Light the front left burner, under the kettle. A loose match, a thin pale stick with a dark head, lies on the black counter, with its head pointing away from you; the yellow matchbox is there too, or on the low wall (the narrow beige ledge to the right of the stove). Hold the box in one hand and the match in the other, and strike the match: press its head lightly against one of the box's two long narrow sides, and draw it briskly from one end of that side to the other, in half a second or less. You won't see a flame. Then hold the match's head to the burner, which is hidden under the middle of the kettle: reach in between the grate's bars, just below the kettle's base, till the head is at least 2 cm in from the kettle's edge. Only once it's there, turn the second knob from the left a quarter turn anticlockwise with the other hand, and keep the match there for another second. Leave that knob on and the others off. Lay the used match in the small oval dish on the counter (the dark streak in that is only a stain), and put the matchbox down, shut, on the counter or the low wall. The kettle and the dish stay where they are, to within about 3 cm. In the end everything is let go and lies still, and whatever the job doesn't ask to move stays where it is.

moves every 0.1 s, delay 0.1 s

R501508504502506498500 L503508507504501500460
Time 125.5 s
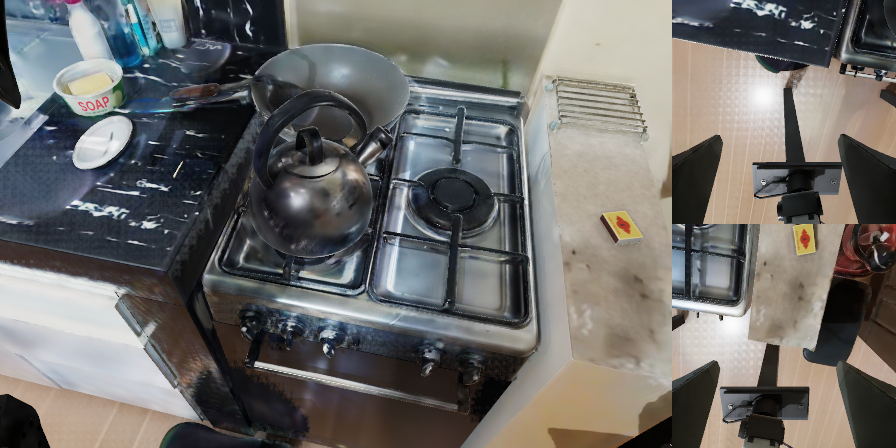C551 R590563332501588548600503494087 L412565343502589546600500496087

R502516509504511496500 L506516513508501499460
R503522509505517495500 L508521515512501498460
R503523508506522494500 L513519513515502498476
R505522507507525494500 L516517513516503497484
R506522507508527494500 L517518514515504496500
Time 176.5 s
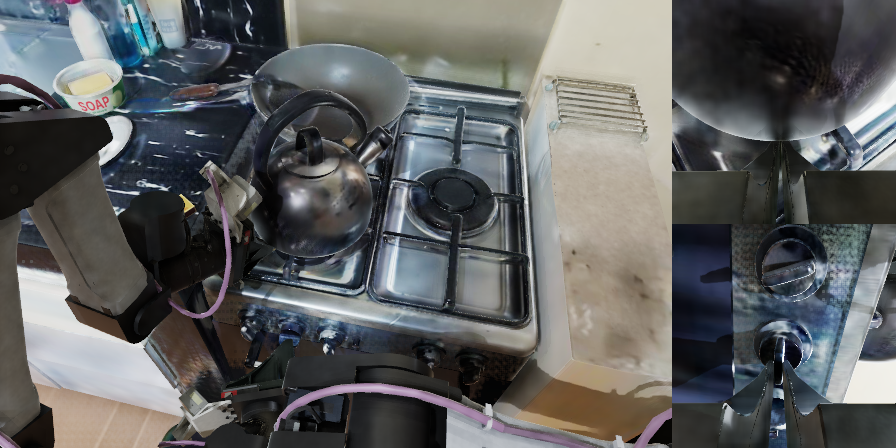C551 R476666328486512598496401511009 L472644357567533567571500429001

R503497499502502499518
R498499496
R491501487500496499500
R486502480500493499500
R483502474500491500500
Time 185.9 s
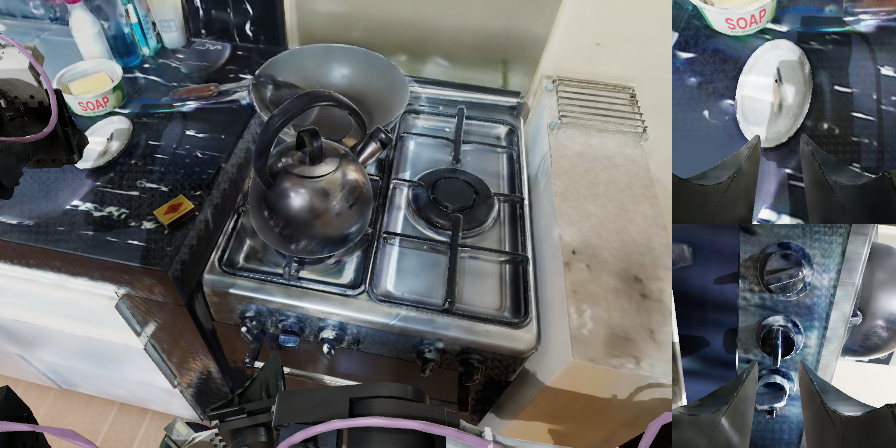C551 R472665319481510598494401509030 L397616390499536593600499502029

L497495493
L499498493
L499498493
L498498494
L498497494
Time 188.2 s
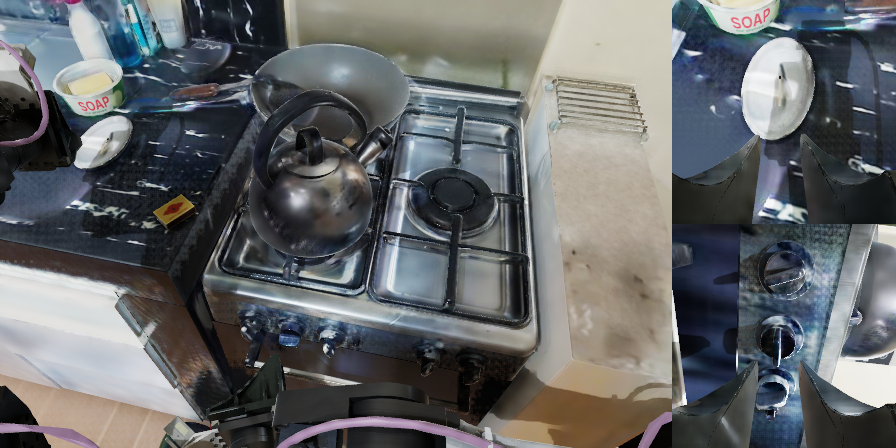C551 R472665319481510598494401509030 L396615387499535594600499501029

done
